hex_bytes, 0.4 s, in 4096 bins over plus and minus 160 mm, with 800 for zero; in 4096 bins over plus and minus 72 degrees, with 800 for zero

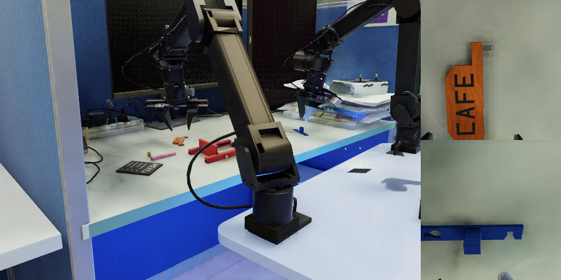R 309 207 1094, -24 97 -8, 22 -2 -97, 31. L -87 216 960, 5 94 32, 100 -2 -9, 47. Camera 267, 0 26 97, 100 0 0

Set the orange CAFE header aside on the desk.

800800800800800800A897FB7EA80280280380479A
